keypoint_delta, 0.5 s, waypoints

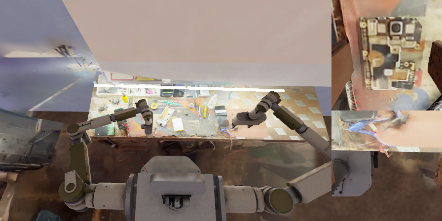R 434 1121 336, 2 100 1, 100 -2 1, 84. L -117 1294 358, 0 100 0, 1 0 100, 59. Camera 1314, -1 93 36, 100 1 0

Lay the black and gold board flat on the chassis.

R500500500 L502502501501500506501501497
